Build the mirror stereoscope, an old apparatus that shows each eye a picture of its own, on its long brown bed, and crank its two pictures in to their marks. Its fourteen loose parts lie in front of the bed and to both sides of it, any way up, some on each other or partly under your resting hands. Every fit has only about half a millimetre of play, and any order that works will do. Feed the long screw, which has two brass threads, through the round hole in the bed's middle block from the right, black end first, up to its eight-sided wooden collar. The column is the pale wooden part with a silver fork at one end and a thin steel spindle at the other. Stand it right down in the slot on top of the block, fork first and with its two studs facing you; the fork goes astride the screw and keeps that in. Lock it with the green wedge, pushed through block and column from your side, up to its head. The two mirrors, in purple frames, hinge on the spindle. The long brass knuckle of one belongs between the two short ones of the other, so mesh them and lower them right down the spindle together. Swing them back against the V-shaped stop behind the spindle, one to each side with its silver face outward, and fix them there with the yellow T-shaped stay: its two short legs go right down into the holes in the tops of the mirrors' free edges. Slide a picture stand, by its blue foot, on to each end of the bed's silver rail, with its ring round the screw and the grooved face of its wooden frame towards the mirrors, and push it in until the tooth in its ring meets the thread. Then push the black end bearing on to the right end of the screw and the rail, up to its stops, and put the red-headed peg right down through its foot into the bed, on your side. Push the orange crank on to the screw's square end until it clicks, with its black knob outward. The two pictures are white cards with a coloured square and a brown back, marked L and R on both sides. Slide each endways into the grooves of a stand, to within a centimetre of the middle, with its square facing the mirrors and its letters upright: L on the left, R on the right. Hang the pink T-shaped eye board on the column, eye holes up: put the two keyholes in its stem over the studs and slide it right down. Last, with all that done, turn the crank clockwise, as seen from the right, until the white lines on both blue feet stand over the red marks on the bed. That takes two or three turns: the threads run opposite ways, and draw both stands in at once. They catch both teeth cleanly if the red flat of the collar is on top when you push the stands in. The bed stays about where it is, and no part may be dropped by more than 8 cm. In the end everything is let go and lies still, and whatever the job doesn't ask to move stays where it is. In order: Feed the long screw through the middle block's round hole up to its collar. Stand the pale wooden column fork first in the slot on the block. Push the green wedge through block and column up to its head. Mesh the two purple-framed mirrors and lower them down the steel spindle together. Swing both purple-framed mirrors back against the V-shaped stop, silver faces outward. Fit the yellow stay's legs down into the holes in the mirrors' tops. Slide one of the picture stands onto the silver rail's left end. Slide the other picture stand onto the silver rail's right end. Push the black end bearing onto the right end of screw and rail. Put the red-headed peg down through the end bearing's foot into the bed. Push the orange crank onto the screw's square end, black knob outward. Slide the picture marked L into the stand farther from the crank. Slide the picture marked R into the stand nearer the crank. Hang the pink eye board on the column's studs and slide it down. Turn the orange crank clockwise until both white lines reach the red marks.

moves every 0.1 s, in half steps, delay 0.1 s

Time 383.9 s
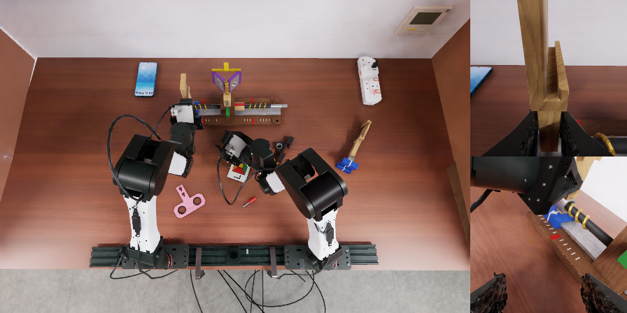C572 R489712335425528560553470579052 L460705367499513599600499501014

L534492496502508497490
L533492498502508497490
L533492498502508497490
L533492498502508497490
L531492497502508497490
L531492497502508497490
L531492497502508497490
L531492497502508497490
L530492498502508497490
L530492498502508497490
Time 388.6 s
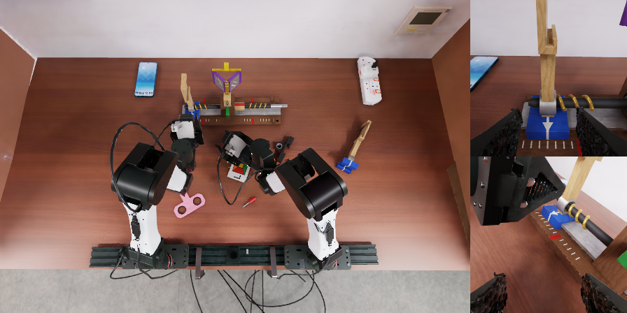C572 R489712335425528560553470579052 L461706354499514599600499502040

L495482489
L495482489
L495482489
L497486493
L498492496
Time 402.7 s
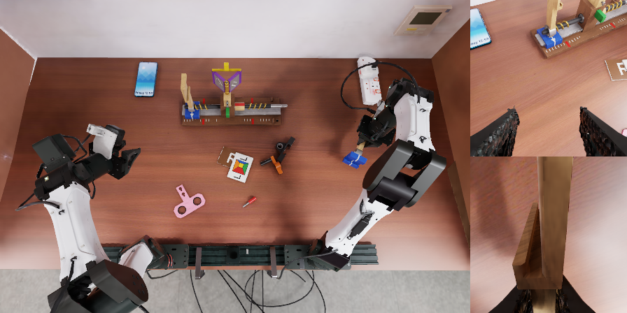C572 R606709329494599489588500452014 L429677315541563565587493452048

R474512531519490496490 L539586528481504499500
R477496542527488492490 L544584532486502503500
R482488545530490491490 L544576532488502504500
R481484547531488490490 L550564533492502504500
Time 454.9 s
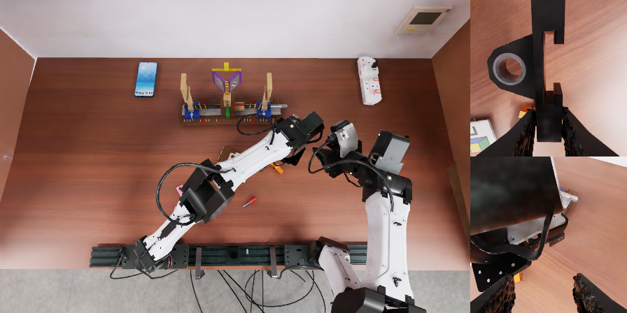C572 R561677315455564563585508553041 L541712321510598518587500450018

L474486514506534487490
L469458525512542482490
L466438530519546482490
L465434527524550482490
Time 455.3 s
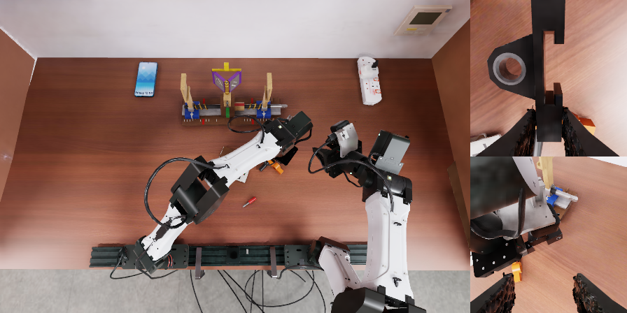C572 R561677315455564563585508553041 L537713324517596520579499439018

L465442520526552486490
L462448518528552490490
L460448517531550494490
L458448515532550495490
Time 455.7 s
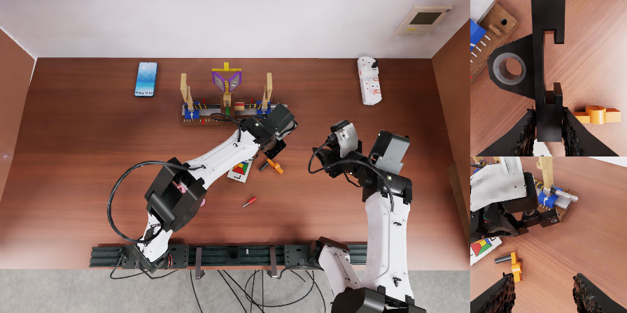C572 R561677315455564563585508553041 L530706330530591530564504423018

L457450510535550495490
L456456504536550497490
R476516501494494508533 L457464496534546499490
R448532502488488518533 L464470493532544499490
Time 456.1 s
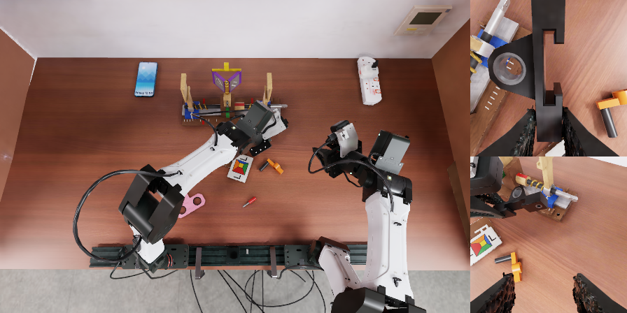C572 R561677315455564563585508553049 L522699333539583539547519414018

R442538500487488520515 L472476491524536499490
R425534493485482526500 L472478491525534502490
R412528487486478532500 L469476489528534502490
R420522487488480528500 L473476489524530499490
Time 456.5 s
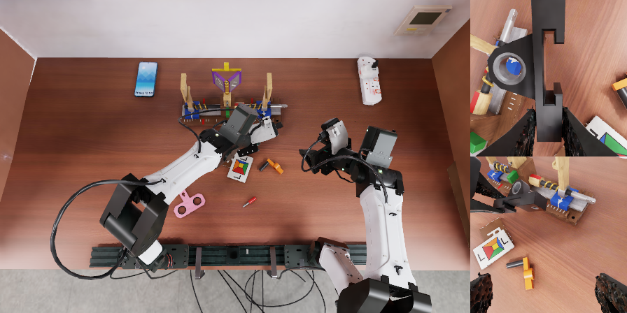C572 R553679317446562557580516558073 L516697332545577545533532411018

R416508482490478529500 L472474488528530502490
R412496480494476530500 L468476486532532502490
R427496480495480526500 L474482485525528502490
R425504472489478527500 L472482484527528503490
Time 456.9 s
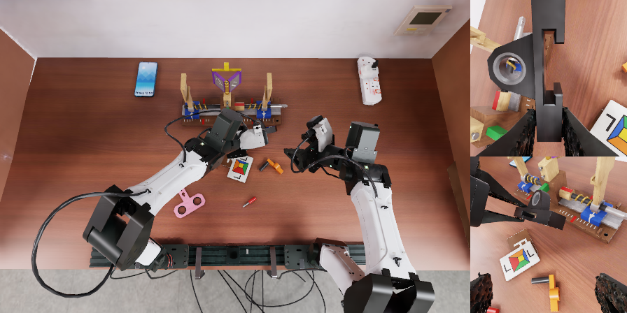C572 R541678317433555550570524567073 L510694331549571551522547414018

R417508466486474529500 L472482481531530504490
R428512467486476524500 L476486482526526505490
R427518461481476525500 L476486479529526507490
R424520459481474525500 L474486478532528507490
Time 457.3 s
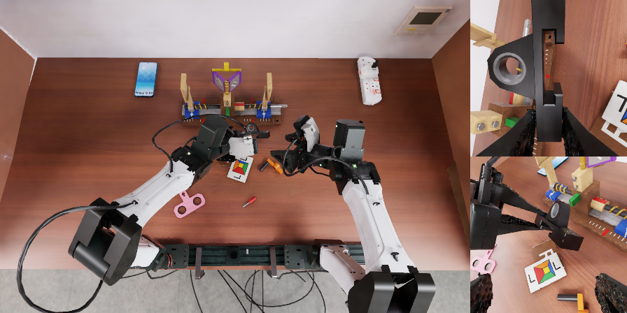C572 R531676315423548541559532574073 L505692329553564556511560421018

R436520459481478521500 L476490479524524507490
R443526469483484515500 L474488478529524507490
R447530482486490510500 L477488477532526507490
R456534483486494507500 L480494477526522508490
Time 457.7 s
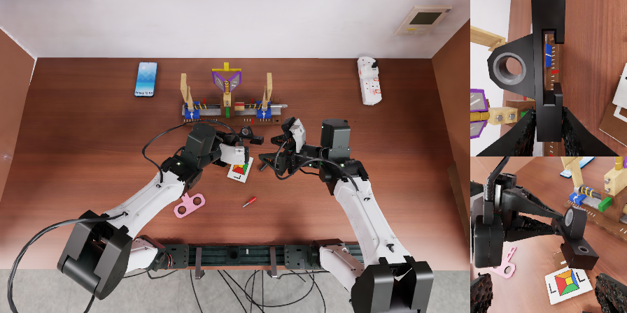C572 R521676313415542532548539579073 L499691327555557561502572431018

R475534481483498503500 L482494476525522509490
R489528483484500502500 L484494477523520508490
R494524487490500501500 L483494479522518507490
R496524488491500499500 L488494482520516506490
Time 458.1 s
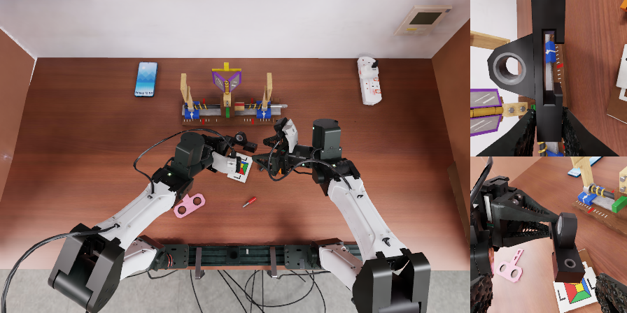C572 R517677312413541529546543578073 L495690324557551564493581442018

R494522487493498500500 L496498485512514503490
R496522485494498498500 L497498486511514502490
R498520489 L494498487512512503490
R499512494 L494496484512512503490
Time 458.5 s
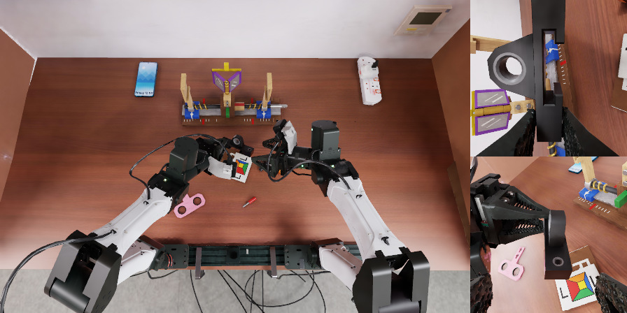C572 R517679311413541528546544577073 L493690322558548566488585449018

R499506497 L494496484512512503490
L498496489509510501490
L501498491506510499490
L504498493501508498490
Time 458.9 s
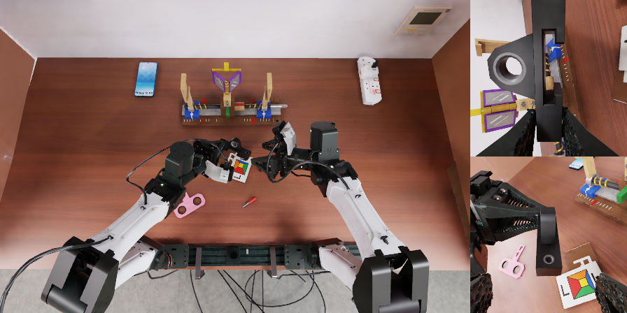C572 R517680311413542527546545577073 L491690321559545567484588455018

L504498493499506497490
L505498496499506497490
L505498496499506497490
L503498495
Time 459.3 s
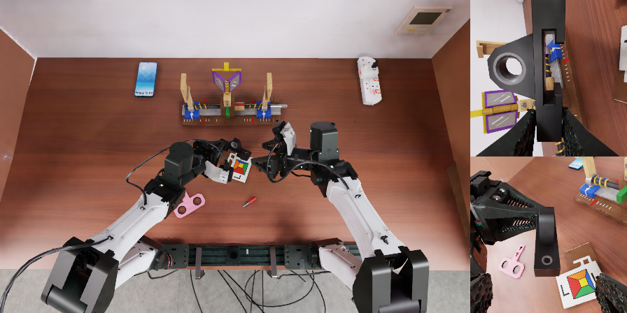C572 R517680311413542527546545576073 L491690321560545567484588455018

L502500497
L501500498
hold
hold
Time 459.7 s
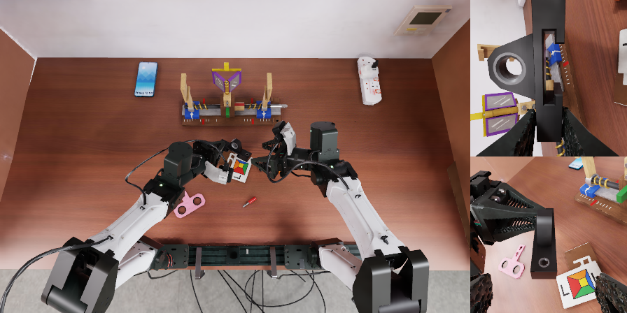C572 R517680311413542527546545576073 L492690320561545565484588455018

hold
hold
R483508503499500502500
R472514506
R471520504495502504500
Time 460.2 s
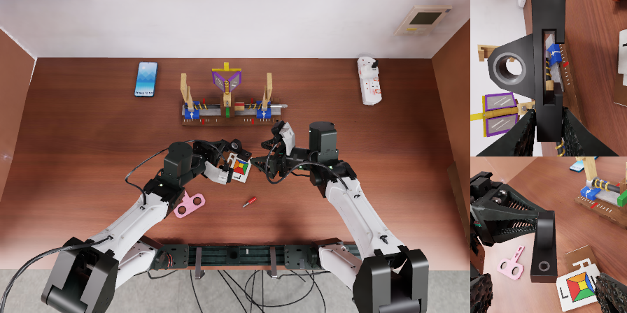C572 R515680311413541527545543578073 L492690320561544565484588455018

R477522506492506502500
R480518508490506501500
R483516508491504499500
R484514509493504500500
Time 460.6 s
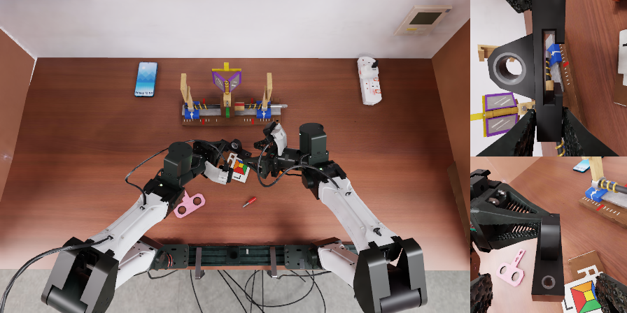C572 R511683312412540527544544578073 L492690320561544565484588455018

R489510509
R487510508
R487512508
R488512507
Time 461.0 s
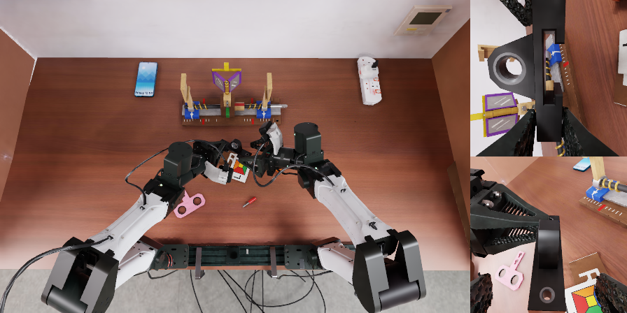C572 R508684313412540527544545578073 L492690320561544565484588455018

R494508506
R499506504
R501504506
R501504503
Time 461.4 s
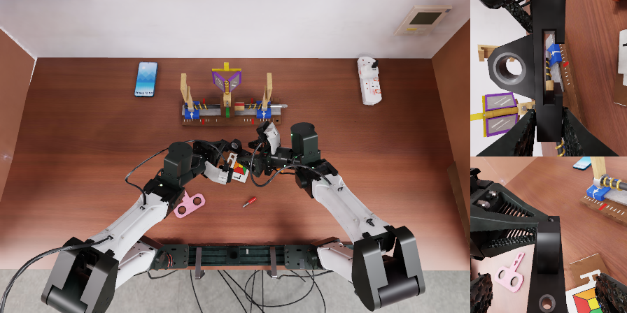C572 R507685313413541527545545577073 L492690320561544565484588455018

R501502503
hold
hold
hold
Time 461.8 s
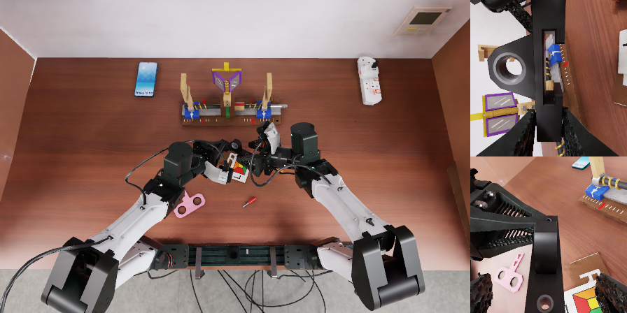C572 R507685313413541527545546576073 L492690320561544565484588455018

hold
R499500502500500500460
R499500502500500500460
R500500500500500500460
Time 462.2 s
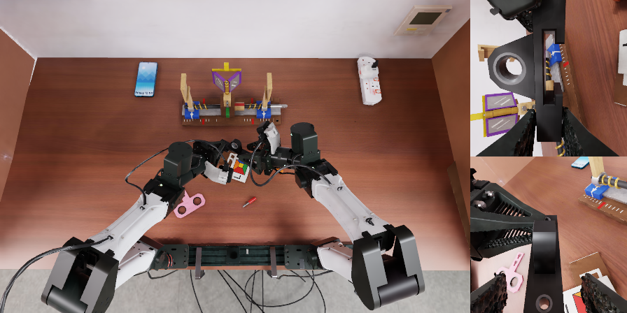C572 R507685313413541527546546576043 L492690320561544565484588455018

R500498500502500501467
R502498501503500499476
R500498500502500501476
R500498500500500500476
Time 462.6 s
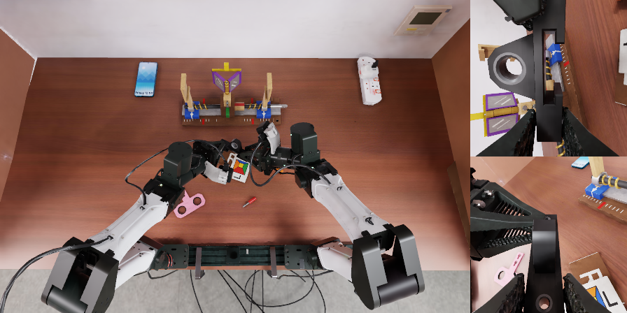C572 R507685313413541527545546576026 L492689320561544565484588456018

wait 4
L501500498498500499514
L501500498498500499514
L501500498498500499512
hold
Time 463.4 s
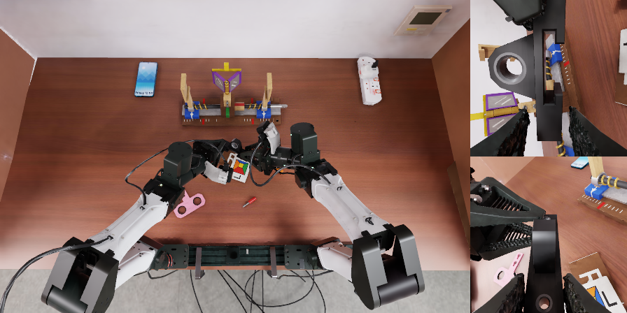C572 R507686313413541527546546576026 L492689320561544565484588456030

hold
hold
L490494486
L480490477499500502500
L475488473
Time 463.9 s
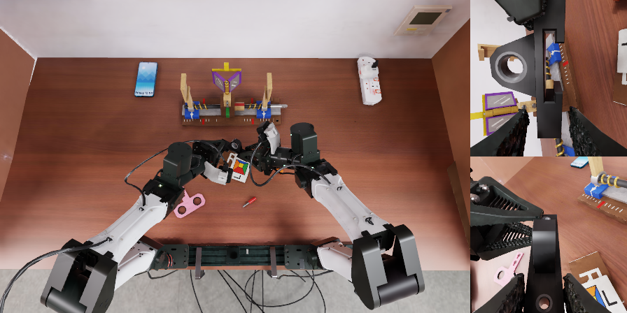C572 R507686313413541527546546576026 L491689319561545565484588455030

L483490482
L481488475
L473482465
L480482472504506501500
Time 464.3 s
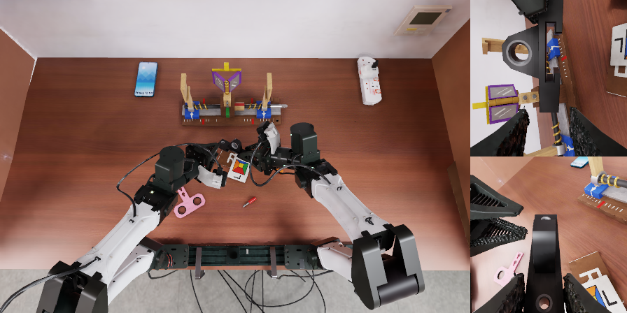C572 R507686313413541527546546576026 L486687315560546566485587453030

L494486487507506500500
L503506492501508503500
L503510495501506503500
L502508497501506503500
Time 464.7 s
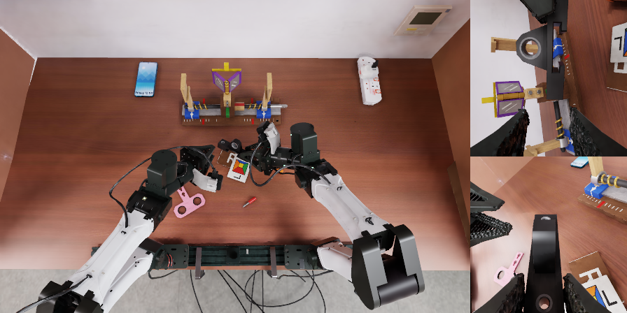C572 R507686313413541527546546576026 L485684313560543567486588455030

L502508497
L501506498
L501506498
L501506498
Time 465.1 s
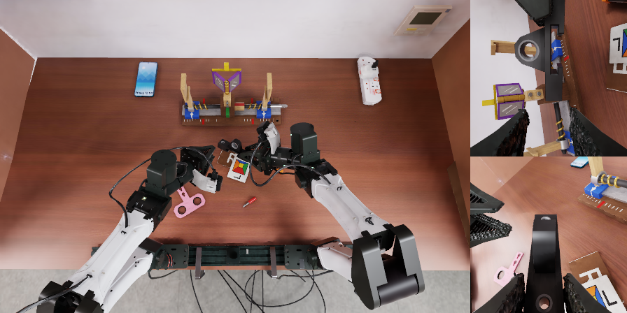C572 R507686313413541527546546576026 L485684313561544566484589456030

L500504500
hold
hold
hold
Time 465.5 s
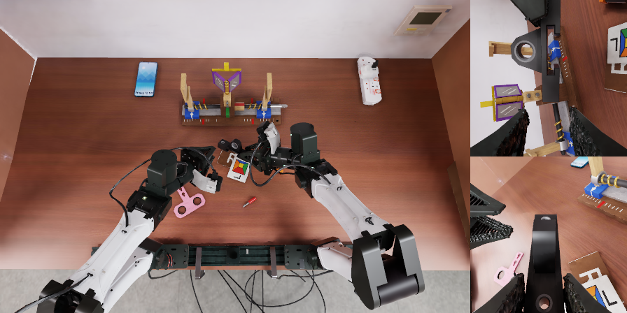C572 R507686313413541527546546576026 L485684313562544565483588456030

hold
R523504520508508498490 L518488519494498494521
R547512538514518497490 L537478542487498487521
R547514538515518496490 L539464546489498483510
R560532536512524493490 L548454558490494479500
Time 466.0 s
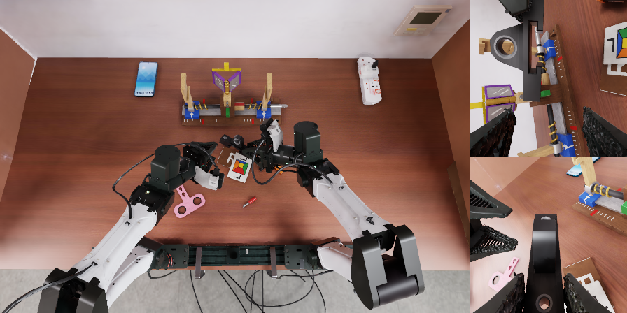C572 R509684317414539533548543577026 L486687316561548563484585450050

R568546536513528492490 L553450564488494475500
R570550535511528491490 L553458564485492476500
R573552532509532489490 L549468567482490473500
R578556531511534491490 L549474574477486473500
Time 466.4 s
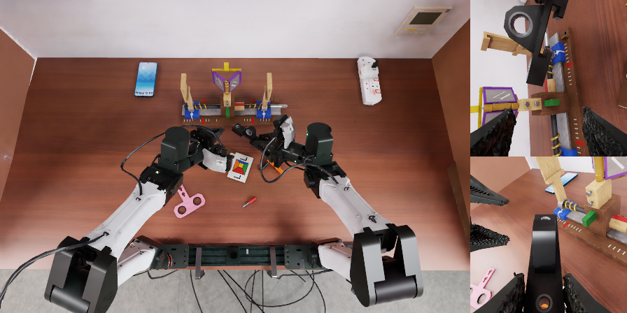C572 R518684323418534547557534575026 L492685326562548562493582443050

R567554523506530492490 L541476561482488476500
R570554518501530491490 L547480560482488476500
R575548517506532492490 L551484563482490476500
R575546517506532492490 L553486564482490476500
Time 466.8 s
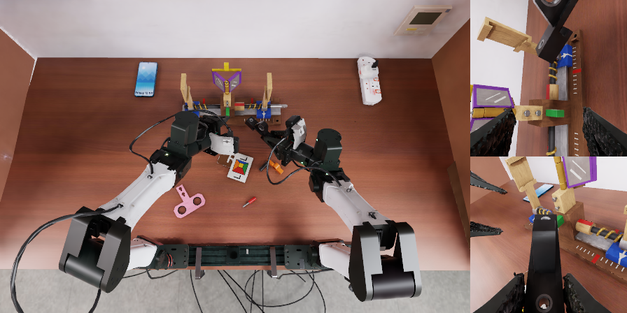C572 R527686328426530560567527569026 L497686336562550560504575434050

R579548512504534491490 L555494566482490476500
R583546510507536490490 L559496566481490475500
R582542507507534490490 L560498562482490476500
R588542501507538490490 L557500555484490477500
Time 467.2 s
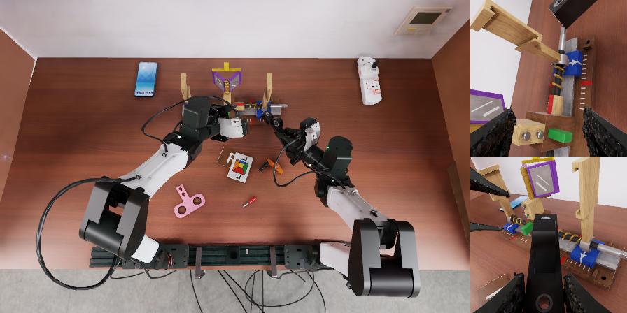C572 R538687331436525573577519561026 L502689347563551559515566427050

R596540497508540488490 L556502549486492478500
R578540495504534491490 L547494538489494483500
R580544503501538488490 L533488522494496487500
R586546512501544488490 L527478511499498490500
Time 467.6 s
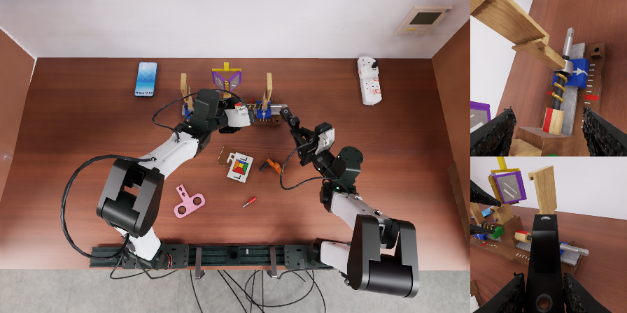C572 R549688332449519584586512550026 L507694354564552557522559422050

R573544510498538492490 L524474507501500491500
R559556527491536492490 L524474507503500492500
R547564546486536493490 L524476507504502493500
R544560556486536493490 L524476507503502495500
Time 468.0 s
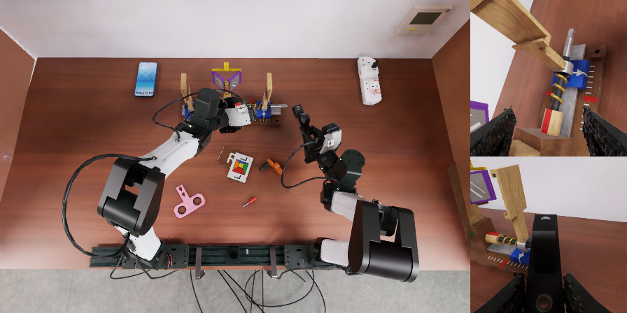C572 R557692336463520591593508536026 L508693354564551557524557422050

R531548569491534492490 L518482505
R522546572492534490490 L511492502
R514558572488532492490
R512564565487534491490
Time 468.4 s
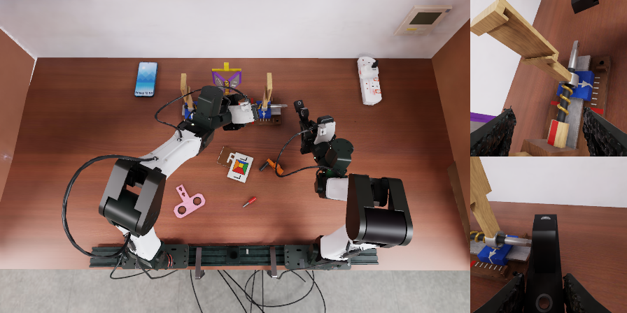C572 R559701347474527593597506525026 L510690355565549558525558423050

R509566562487534491490
R508568553487532491490
R514554536490528493490
R514548526493526493490
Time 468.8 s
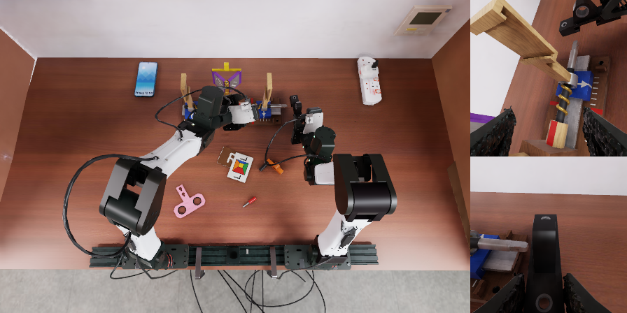C572 R556709357484533593599504515026 L511691355565549558525558422050

R508542520493522493490
R501542520493520493490
R502538516494518494490
R508534510494516494490
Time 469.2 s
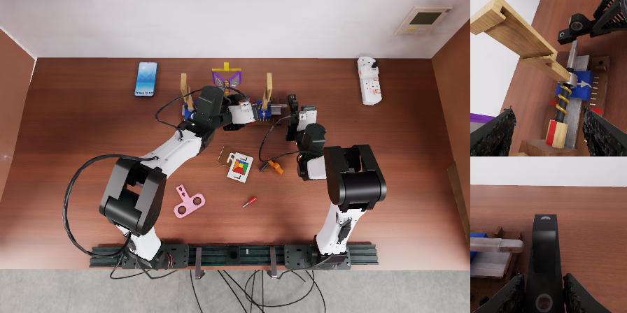C572 R554714361490536593600502510026 L511691355565549557525558422050

R508530503495514497490
R504522501497514498490
R499520502497512498490
R497520501498510496490
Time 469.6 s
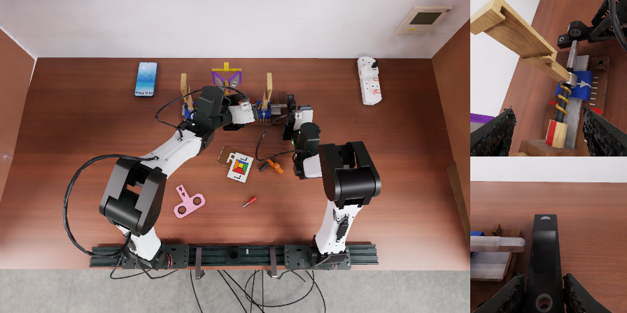C572 R552716362493537593600501507026 L511691355565549557525558422050

R497520501498510496490
R501520498495510497490
R507516500497510498490
R510516499497510498490
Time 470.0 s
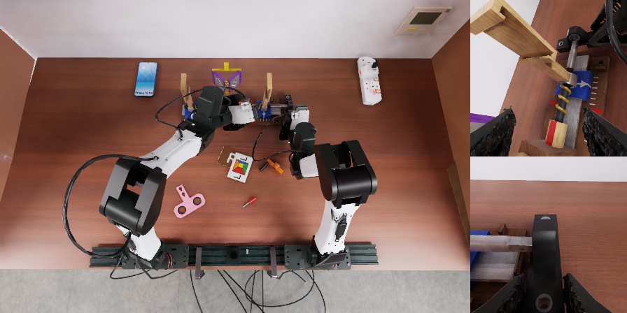C572 R550717362494537593600500506026 L511691355565549557525558422050

R510514499497508498490
R511514498497508498490
R511514498499508497490
R508514498499506497490
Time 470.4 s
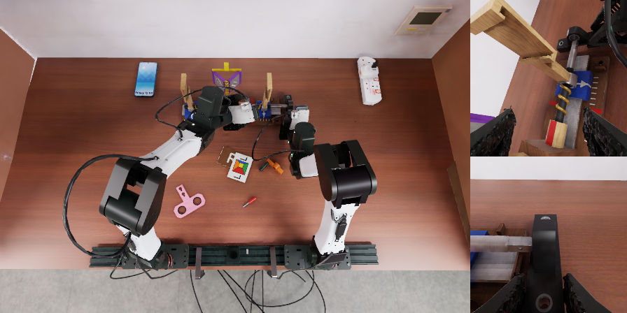C572 R551717362496538593600500505026 L511691355565549557525558422050

R507510497
R506502499
hold
hold
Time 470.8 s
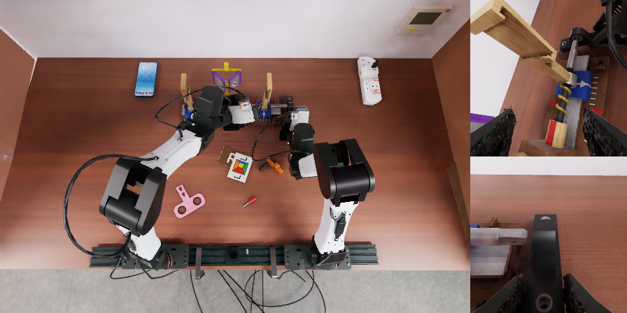C572 R552719362498538592600499502026 L511691355565549557525558422050

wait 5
R498502499
hold
hold
R497502498
R496502499
R496502499
R494502498
R494502498
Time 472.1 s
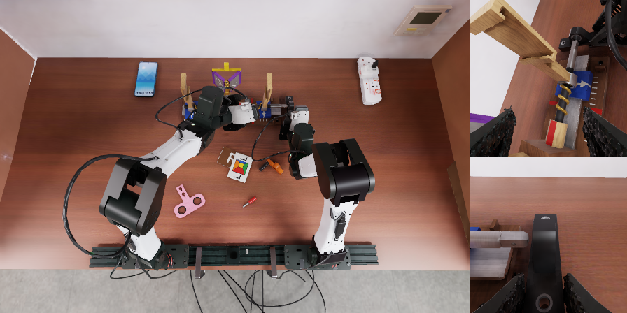C572 R551718362498538593600499503026 L511691355565549557525558422051

R496502499
hold
hold
R500502500
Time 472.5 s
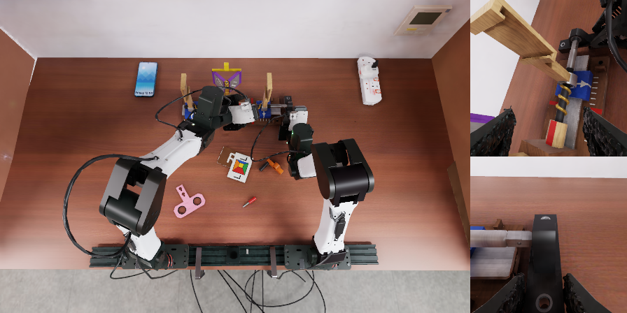C572 R550718362497538593600499503026 L511691355565549557525558422051

R498502499
R497502501
R497500501
R497500501
hold
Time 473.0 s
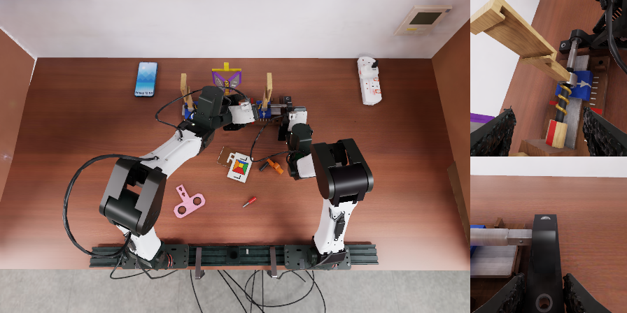C572 R550719362498538593600499503026 L511691355565549557525558422051

R497500501
R497500501
R497500501
R496500502
R496498502
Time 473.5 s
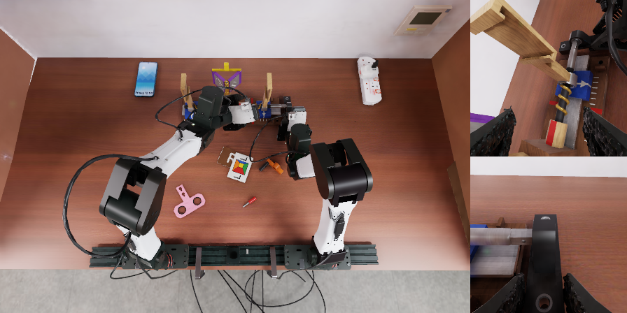C572 R549719362498538593600499503026 L511691355565549557525558422051

R496498502
R496498502
R496498502
R493498503
